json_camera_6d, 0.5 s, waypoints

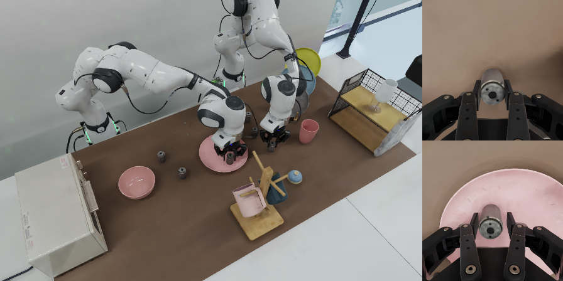R 83 79 1299, 0 63 78, -100 -3 3, 44. L 282 19 1344, 0 63 78, -100 -2 2, 32. Camera 1100, 0 -63 -78
{"right": {"position": [0.083, 0.079, 1.299], "rotation": [-0.044, 0.777, -0.628, -0.999, -0.032, 0.031], "gripper": 0.044}, "left": {"position": [0.282, 0.019, 1.344], "rotation": [-0.034, 0.779, -0.627, -0.999, -0.025, 0.023], "gripper": 0.032}}

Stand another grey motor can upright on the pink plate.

{"right": {"position": [0.084, 0.069, 1.287], "rotation": [-0.044, 0.777, -0.628, -0.999, -0.031, 0.032], "gripper": 0.044}, "left": {"position": [0.282, 0.013, 1.338], "rotation": [-0.042, 0.779, -0.626, -0.999, -0.032, 0.028], "gripper": 0.000}}
